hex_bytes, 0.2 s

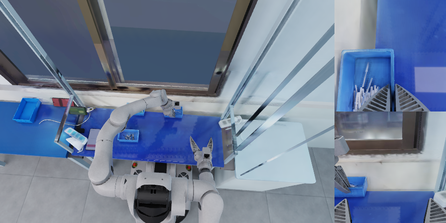R 234 1219 438, 3 39 92, 100 2 -4, 119. L 71 1374 678, 31 95 5, -5 7 -100, 4. Camera 1415, 1 89 46, 100 -1 0

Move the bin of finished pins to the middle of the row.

80080080080080080001E82283578F800800800FFF
